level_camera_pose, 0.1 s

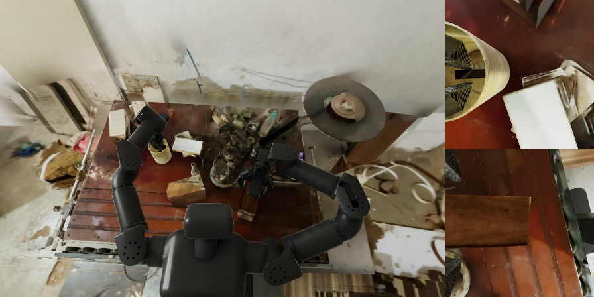R 151 1081 370, -5 98 -17, -95 0 31, 95. L -339 1219 662, 4 100 -1, 87 -3 -48, 19. Camera 1307, 1 87 49, 100 -1 0
R538770343495598483405500531095 L415805416504600499587497452019

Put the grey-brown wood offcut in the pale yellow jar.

L414804416502600500588498452029
